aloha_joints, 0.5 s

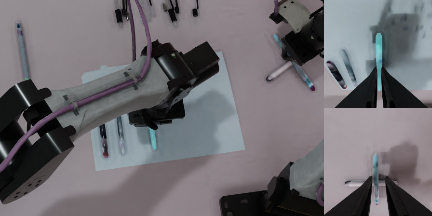R joints -23 111 64 -39 -4 -51, 319 -430 22, 9 4 -100, 48 -88 1, 27. L joints -63 141 113 -63 0 -64, 210 -106 17, -1 1 -100, 1 -100 -1, 7. Camera -1 2 851, 26 -15 -95, -14 -98 12
[-1.103, 2.463, 1.975, -1.098, 0.007, -1.116, 0.08, -0.399, 1.936, 1.113, -0.683, -0.070, -0.891, 0.30]

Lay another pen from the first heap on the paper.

[-1.101, 2.466, 1.971, -1.089, 0.006, -1.126, 0.00, -0.396, 1.939, 1.096, -0.680, -0.070, -0.879, 0.31]
